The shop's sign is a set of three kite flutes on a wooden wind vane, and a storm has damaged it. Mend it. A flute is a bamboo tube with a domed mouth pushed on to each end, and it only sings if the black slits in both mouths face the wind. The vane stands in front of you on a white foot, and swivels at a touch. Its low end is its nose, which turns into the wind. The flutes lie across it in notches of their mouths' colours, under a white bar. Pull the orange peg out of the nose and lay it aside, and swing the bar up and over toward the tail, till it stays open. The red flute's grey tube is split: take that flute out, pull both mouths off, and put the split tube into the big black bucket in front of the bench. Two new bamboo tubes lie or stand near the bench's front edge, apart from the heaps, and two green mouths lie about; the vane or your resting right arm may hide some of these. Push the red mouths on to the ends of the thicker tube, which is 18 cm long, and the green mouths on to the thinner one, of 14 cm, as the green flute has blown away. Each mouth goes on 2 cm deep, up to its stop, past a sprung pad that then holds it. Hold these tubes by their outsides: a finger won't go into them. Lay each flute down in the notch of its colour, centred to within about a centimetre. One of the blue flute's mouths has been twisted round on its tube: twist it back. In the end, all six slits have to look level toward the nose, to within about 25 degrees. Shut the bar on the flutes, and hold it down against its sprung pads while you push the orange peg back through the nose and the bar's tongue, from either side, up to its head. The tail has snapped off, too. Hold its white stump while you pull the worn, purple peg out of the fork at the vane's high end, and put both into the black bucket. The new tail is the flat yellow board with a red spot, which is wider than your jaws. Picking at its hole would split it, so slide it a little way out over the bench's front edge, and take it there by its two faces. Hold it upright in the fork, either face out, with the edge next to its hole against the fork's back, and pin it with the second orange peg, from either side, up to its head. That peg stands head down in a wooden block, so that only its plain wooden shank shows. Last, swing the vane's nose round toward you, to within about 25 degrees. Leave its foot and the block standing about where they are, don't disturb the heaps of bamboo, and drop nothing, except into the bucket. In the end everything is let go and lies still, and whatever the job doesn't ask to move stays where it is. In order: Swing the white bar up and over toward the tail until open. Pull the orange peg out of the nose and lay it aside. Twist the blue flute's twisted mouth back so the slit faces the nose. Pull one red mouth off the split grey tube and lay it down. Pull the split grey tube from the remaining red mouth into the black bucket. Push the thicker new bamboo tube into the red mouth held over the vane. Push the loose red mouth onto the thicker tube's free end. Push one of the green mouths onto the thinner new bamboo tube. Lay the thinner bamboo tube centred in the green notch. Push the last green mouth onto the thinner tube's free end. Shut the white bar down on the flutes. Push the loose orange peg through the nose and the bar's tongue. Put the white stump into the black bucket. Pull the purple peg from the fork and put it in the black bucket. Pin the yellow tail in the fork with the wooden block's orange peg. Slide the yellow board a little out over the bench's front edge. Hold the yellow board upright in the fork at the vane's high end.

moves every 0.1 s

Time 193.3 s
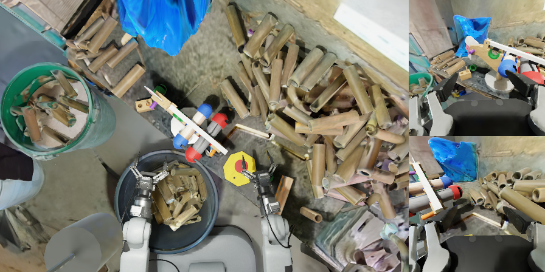C586 R553787254481528594598499520101e579777093 L451779252512525596599503487100e437777089

R498500501500499500500e500500501
R493500502500496500500e501501504
R487501504501492500500e502502508
R484502505501489500500e503502512
R482503505501486500500e504503515
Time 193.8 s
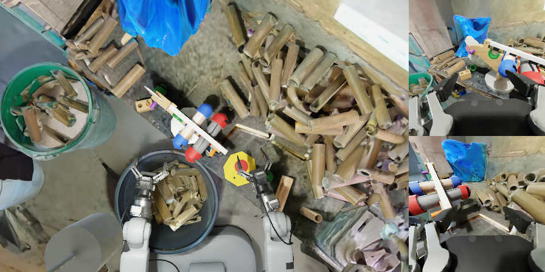C586 R546788255467527590594500534101e580778097 L451779252512525596599503487100e437777089

R480502504502484500500e505503518
R480503502501483500500e505503519
R481504498500482500500e505503521
R484503495501482500500e505502521
R487504493500483500500e505501520
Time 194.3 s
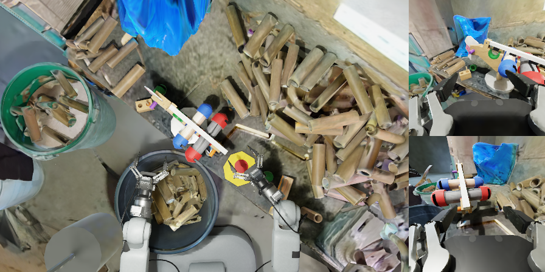C586 R535788253441525577579500561101e582779105 L451779252512525596599503487100e437777089

R489504491499484500500e505501519
R493502490500486500500e505500517
R496503490500489500500e504500513
R498503492500492499500e502500510
R500501496500495499500e501500507
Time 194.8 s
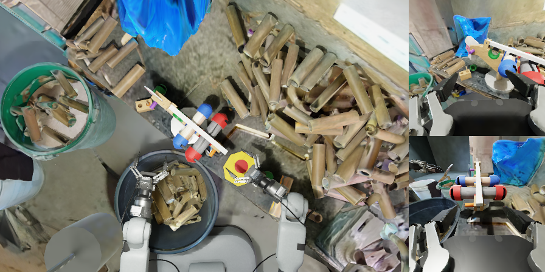C586 R530790247424526560562500578101e583779113 L451779252512525596599503487100e437777089

Re501500504
hold
hold
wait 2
R498501501 L504501497498499494493
R496502503 L508503494497497488493
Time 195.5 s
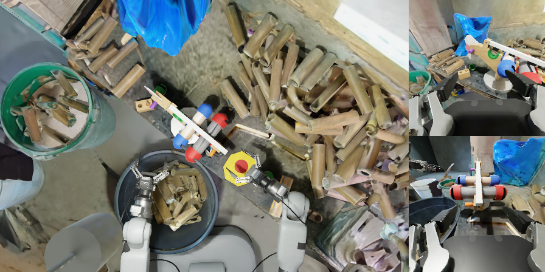C586 R530790247423526559561500579101e584779114 L452779252512525596599497488097e440777088

R492503506500500501478 L515504488495494476463e519500488
R487504508500499501478e507498508 L520507482492492467467e527499484
R485505509499499500466e509498510 L525509479490491463460
R485506509499499499477 L526508478490490461472
R485505509500499500468 L524507478490488461482e525493481
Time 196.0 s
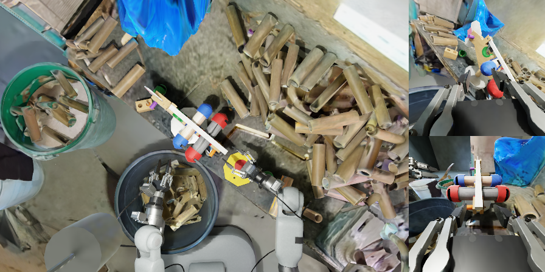C586 R525792252423526558560500580060e585779118 L463783243514531594577437509045e458776081

R486505509500500501478 L523508478489488461493e501492481
R489504507500500501485e505498506 L528509477489489462500
R492502504500499500494e510497505 L528508478489488462500
R496503500 L528508478489488462500e496493485
R497501500 L527508478489488463500e492493487
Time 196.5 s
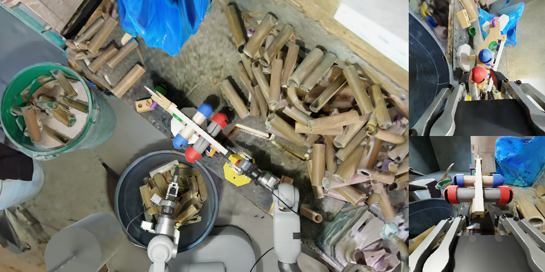C586 R522793254423526558560500580041e586779121 L475787233516536592519407533041e459773074

R498501499499500500460 L524509482490490471500
R499501500500500500460 L521508487492492477500
R498500499500500500472e509497499 L515507496496495486500e490501501
R498499499500500500481e510497499 L510508501499499495500e480504507
R499500500500500500481 L508509505
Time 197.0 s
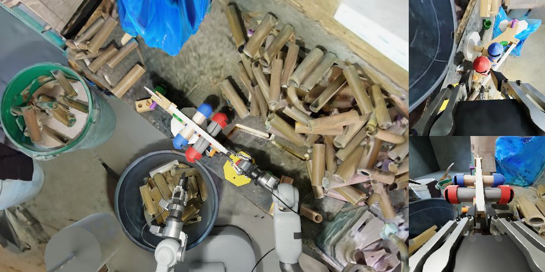C586 R521793254423526558560500580020e588778121 L484792228519539590481411542041e456772071

R499500500500500501481 L507509506
L507509506499500500495e479506514
L507509506499500500495e473506516
R497499497500502500490 L508507507501501501495
R495500495500505500490e501500486 L508508506
